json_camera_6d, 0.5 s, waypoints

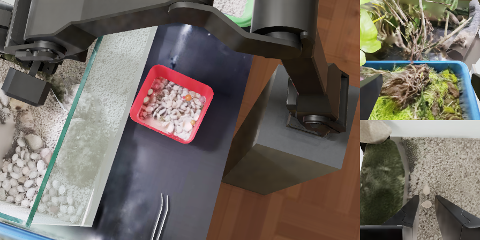R -212 -124 756, -30 -15 94, 39 -92 -2, 15. L -263 252 420, -75 -11 65, 31 -93 19, 86. Camera 762, 0 -21 -98
{"right": {"position": [-0.212, -0.124, 0.756], "rotation": [-0.872, -0.361, -0.332, 0.390, -0.920, -0.023], "gripper": 0.015}, "left": {"position": [-0.263, 0.252, 0.420], "rotation": [-0.585, -0.341, -0.736, 0.305, -0.933, 0.190], "gripper": 0.086}}

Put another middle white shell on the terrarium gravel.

{"right": {"position": [-0.207, -0.121, 0.659], "rotation": [-0.862, -0.359, -0.357, 0.325, -0.933, 0.152], "gripper": 0.015}, "left": {"position": [-0.263, 0.252, 0.420], "rotation": [-0.584, -0.341, -0.736, 0.306, -0.933, 0.190], "gripper": 0.086}}
